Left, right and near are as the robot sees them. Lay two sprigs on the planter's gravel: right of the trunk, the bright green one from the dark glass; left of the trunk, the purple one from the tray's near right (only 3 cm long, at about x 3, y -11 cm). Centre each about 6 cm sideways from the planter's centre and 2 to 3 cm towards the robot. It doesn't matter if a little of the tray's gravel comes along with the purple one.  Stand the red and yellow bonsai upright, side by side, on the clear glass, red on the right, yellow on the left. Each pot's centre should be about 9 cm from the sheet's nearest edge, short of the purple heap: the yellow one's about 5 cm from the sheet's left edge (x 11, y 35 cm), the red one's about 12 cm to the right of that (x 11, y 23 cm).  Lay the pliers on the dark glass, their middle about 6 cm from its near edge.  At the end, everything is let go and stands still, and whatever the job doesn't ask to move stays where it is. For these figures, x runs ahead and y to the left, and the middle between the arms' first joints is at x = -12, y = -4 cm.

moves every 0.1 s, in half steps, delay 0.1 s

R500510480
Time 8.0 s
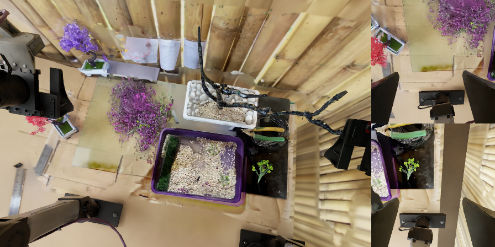C573 R592616264507590543599500484087 L420613294510587549598499482087

R499522460500504500500
R497528438504506499500
R499522425508508497500
R498522419508506497500
R498516445508504499500
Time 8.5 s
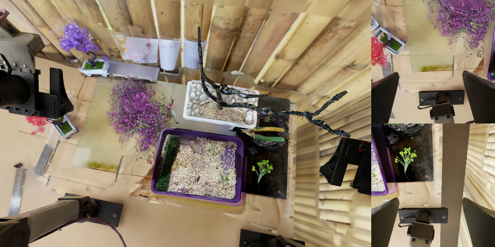C573 R592623253508591541598500479087 L420613294510587549598499482087

R495530458506506499500
R491546461506508499500
R487558452504512501500
R482562467506514499500
R477568486506516499500
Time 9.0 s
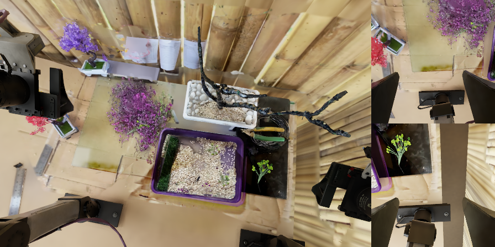C573 R590633243511590542597500474087 L420613294510587549598499482087

R473574497502518500500
R481550497500516500500
R480546504502516500500
R476550514506514497500
R466564516502514498500
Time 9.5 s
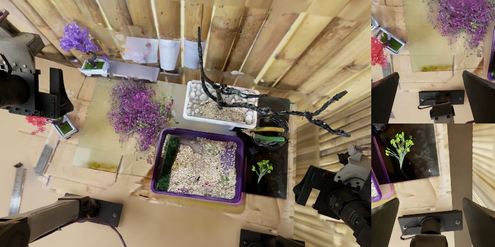C573 R585646243513590542595501470087 L420613294510587549598499482087

R475548511502514498500
R478548512502518498500
R477554518504516497500
R469566518504516497500
R479550510502516498500
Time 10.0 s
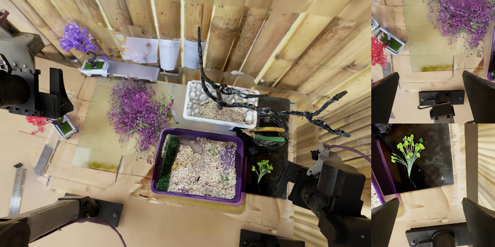C573 R577659246514590542594500467087 L420613294510587549598499482087

R480550512500516498500
R481548518504516497500
R478552514502514498500
R483546509502514498500
R488536510502512498500
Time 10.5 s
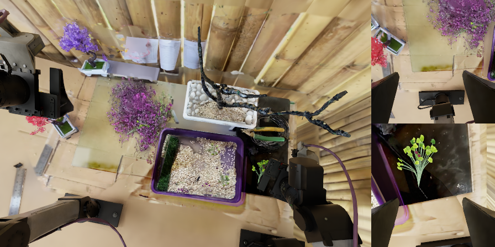C573 R571670249516590541593500463087 L420613294510587549598499482087

R490528510502510498500
R494522509502508498500
R495518507504508497500
R497516507504506497500
R497516507502506498500
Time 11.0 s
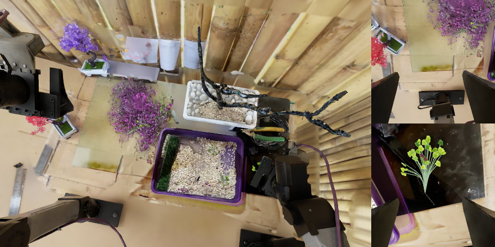C573 R569676251517590540592500460087 L420613294510587549598499482087

R497516507501506496500
R495516505501506496500
R499510504504504497500
R503504504504504497500
R505500503
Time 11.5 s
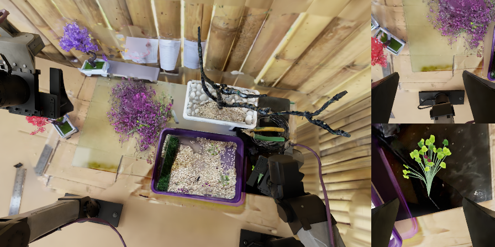C573 R567679251518590540591500459087 L420613294510587549598499482087

R505498503
R503498504
R503498506
R503498504
hold
hold
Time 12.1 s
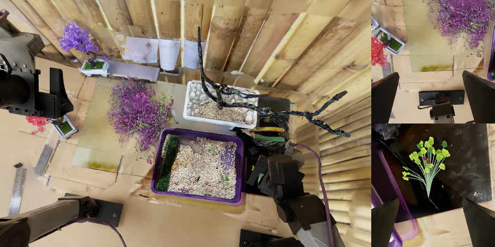C573 R567679252519589541591500458087 L420613294510587549598499482087

hold
hold
R498504502500500500460
R498506502500500500460
R500514500500500500460
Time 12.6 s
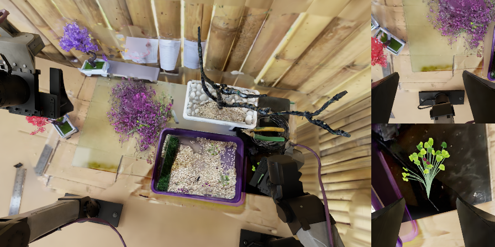C573 R567679252520589541591500458059 L420613294510587549598499482087

R500518498498500500478
R499518496496500501486
R499518496
R500520498
R500520498
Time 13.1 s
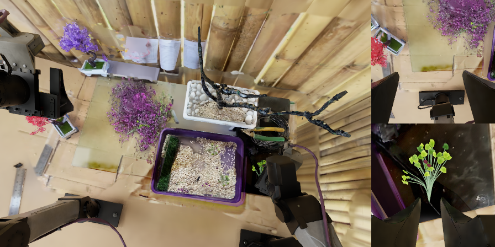C573 R567682252520589542591500457027 L420613294510587549598499482087

R499520496
R499522496
R499520496
R499520496
R499520496
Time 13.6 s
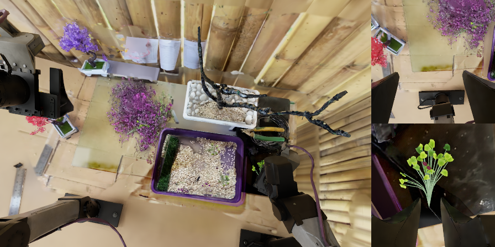C573 R567685252520589542590500457027 L420613294510587549598499482087

R499516496
R499516496
R498516498
R499520496
R499524494
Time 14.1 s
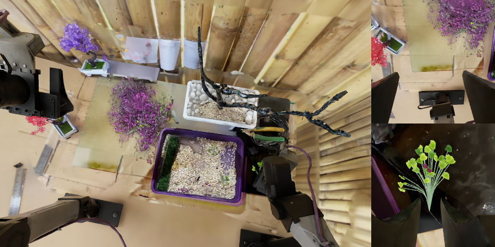C573 R567687253520588543590500457027 L420613294510587549598499482087

R500500500500500500500
R500500500500500500500
hold
hold
R500500498498500500494
R500500498498500500494
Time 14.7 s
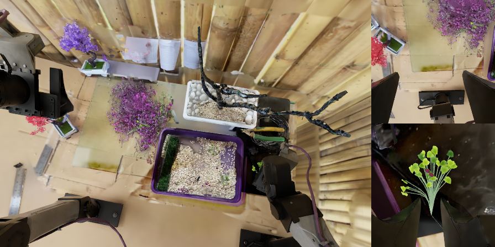C573 R567687254520587545590501457026 L420613294510587549598499482087

R500500498500500500488
R500500498500500500488
R500500498498500500490
R500500498498500500493
R500500500500500500495
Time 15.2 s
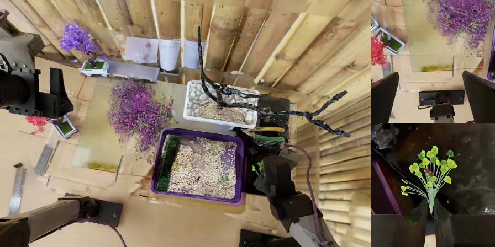C573 R567687254520587545590501457006 L420613294510587549598499482087

hold
hold
hold
hold
R496486503
R495472507
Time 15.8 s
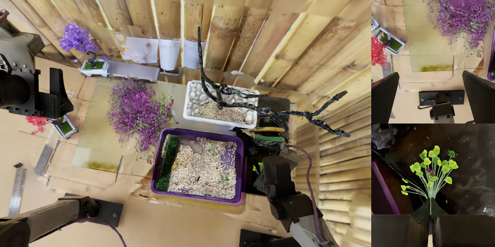C573 R568687254521587544590500457001 L420613294510587549598499482087

R491440516
R486410533507498503500
R485408543511500504500
R489422539511500504500
R492454524509500503500
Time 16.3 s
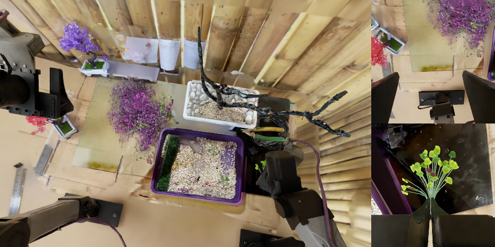C573 R567677255521588542590499457001 L420613294510587549598499482087

R493472518507500503500
R494482513
R494482513
R494482513
R494482513506498501500
R496486511
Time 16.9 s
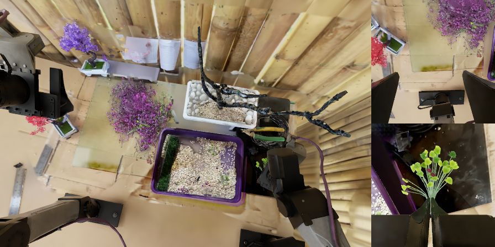C573 R566673257521588543590500457001 L420613294510587549598499482087

R499492506
R501494504
R500496502
hold
hold
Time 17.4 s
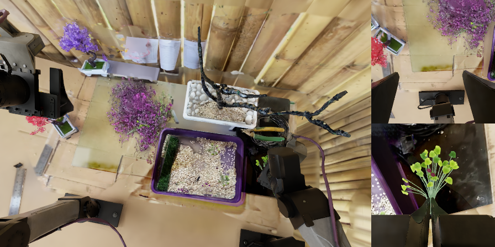C573 R566672258520587544590501457001 L420613294510587549598499482087

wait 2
R495494507505504503500
R488490512507510507500
R476478525517518515500
R465472533524526522500
R460466540529534525500
R458466540529538527500
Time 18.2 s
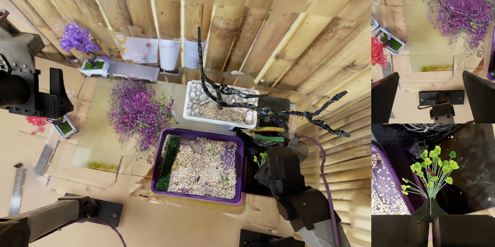C573 R562669261517585550587511452001 L420613294510587549598499482087

R463466541529540527500
R469464540531542527500
R471462542531544527500
R471462542531544525500
R471462544531544525500
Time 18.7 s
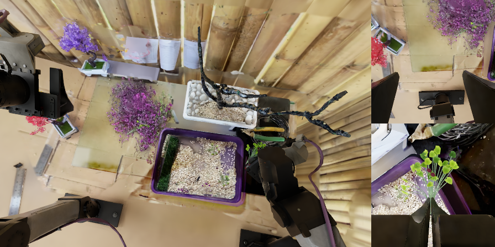C573 R552662268513577563572536441001 L420613294510587549598499482087

R473464543531544525500
R478468545529546525500
R478472545527546526500
R478472545529546525500
R478470545529546525500
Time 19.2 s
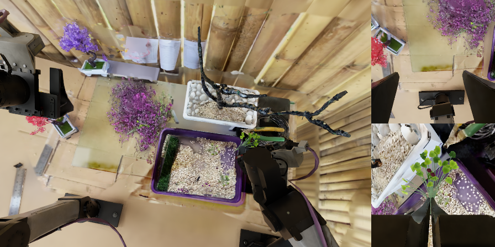C573 R543654276514566574550559437001 L420613294510587549598499482087

R482476546529544523500
R485480551526542522500
R492494556521536515500
R495502560516530511500
R504508542511522504500
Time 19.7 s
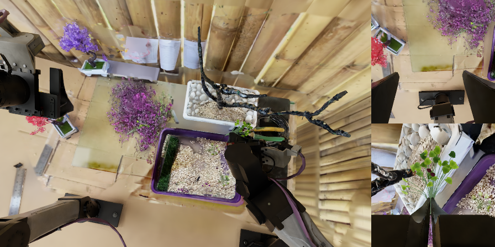C573 R536649286520556580527576440001 L420613294510587549598499482087

R506514535506516501500
R510516535504512499500
R509520537502510498500
R512522532499508496500
R511520528499508496500
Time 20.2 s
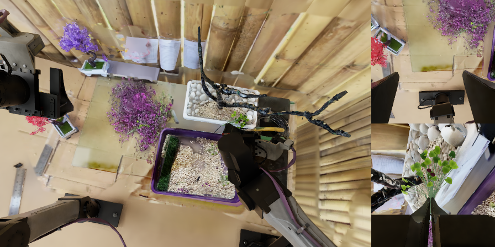C573 R534651293522554581521579442001 L420613294510587549598499482087

R511520526499506496500
R511520525499504496500
R512522522497504494500
R510522521497502494500
R507520517497502494500
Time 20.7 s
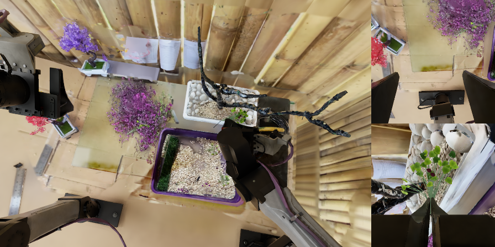C573 R535652297524553582520580443001 L420613294510587549598499482087

R506520511497502494500
R508516509
R507516507
R509514506
R509514506
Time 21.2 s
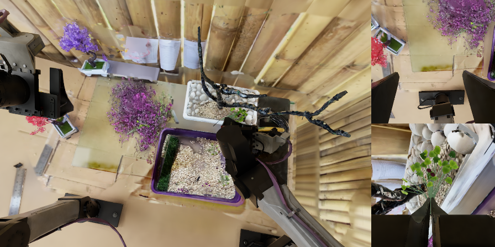C573 R534653298524553581520579443001 L420613294510587549598499482087

R509512504
R507508503
R504504501
R504502501
R504502499
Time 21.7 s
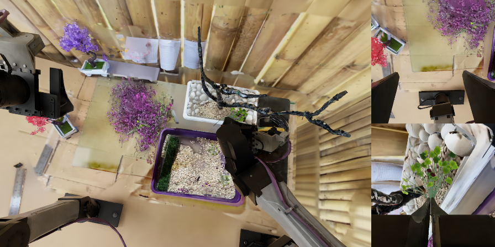C573 R535654299525553581521578442001 L420613294510587549598499482087

hold
hold
R502500500500502500521
R502500500500502500521
R502500500500500500514
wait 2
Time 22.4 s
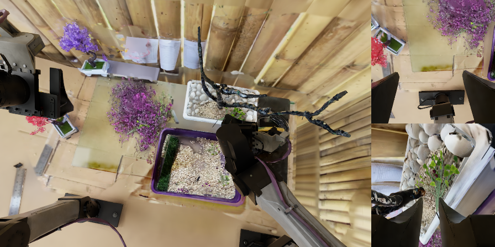C573 R535654299526553581521578442021 L420613294510587549598499482087

hold
R498494486
R495486474
R500476455502496500500
R502462443506494499500
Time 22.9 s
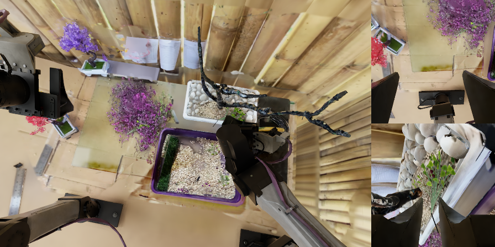C573 R536655297526554580522577440021 L420613294510587549598499482087

R526472440507486495500
R545492445506478489500
R563512456507466481500
R571524465504458477500
R545532469498460478500
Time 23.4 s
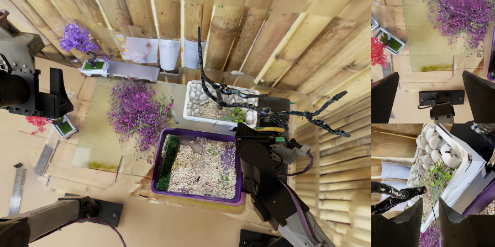C573 R546648290522544587527583451021 L420613294510587549598499482087

R530536472497450474500
R530534474502444475500
R534534474503440473500
R519534472503434471500
R500534476505428473500
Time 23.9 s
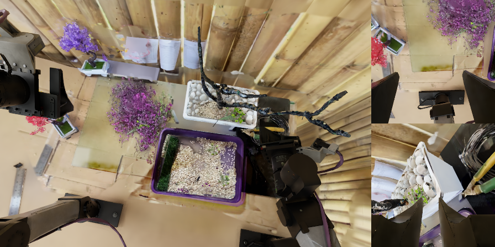C573 R562651288512538592547579461021 L420613294510587549598499482087

R490530477507428472500
R476530482508428474500
R470536481508428474500
R466536482508430474500
R466534482508430476500
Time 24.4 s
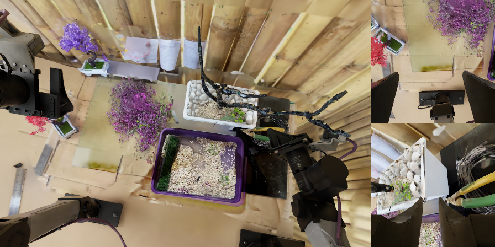C573 R568654289488532594569571485021 L420613294510587549598499482087

R467528484510432476500
R471516487514432477500
R474500492520434476500
R477492496524434475500
R477494496524434477500
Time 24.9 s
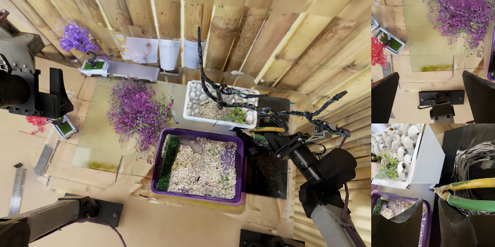C573 R568661288461533586580559514021 L420613294510587549598499482087

R481500493522436478500
R482500493524436477500
R484498493526436477500
R485494497530436476500
R487492498533436478500
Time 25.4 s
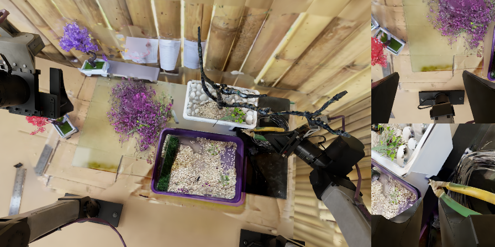C573 R568664288441535572578549539021 L420613294510587549598499482087

R492492501537438477500
R495490505540438476500
R497490509543440478500
R501490516547440477500
R504494520549442477500
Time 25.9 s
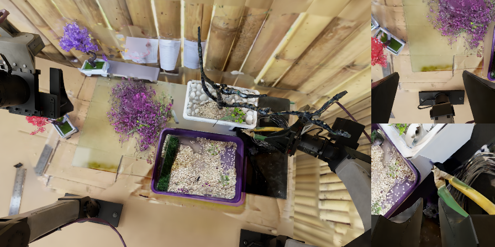C573 R568667286422542547562539568021 L420613294510587549598499482087

R506496523551442479500
R504498524549444479500
R507504525549446479500
R504504522540462485500
R501506518536462485500
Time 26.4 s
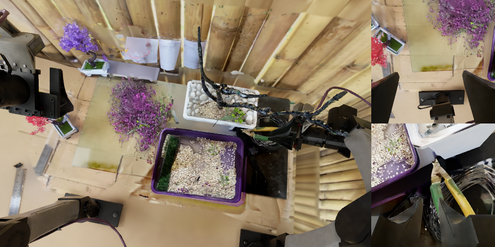C573 R571667288416545530542521588021 L420613294510587549598499482087

R498506511528458485500
R494506511523468490500
R494510511521472490500
R491506506515476493500
R489502506510482498500
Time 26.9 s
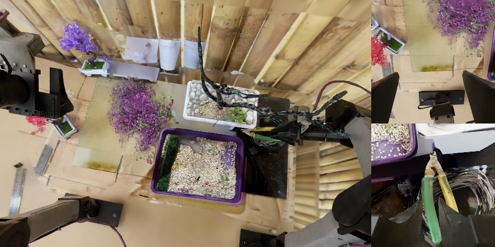C573 R573669290416551518523505597021 L420613294510587549598499482087

R487502504506488501500
R484500503505494505500
R484498501501496506500
R482496501499498508500
R482496501499498508500
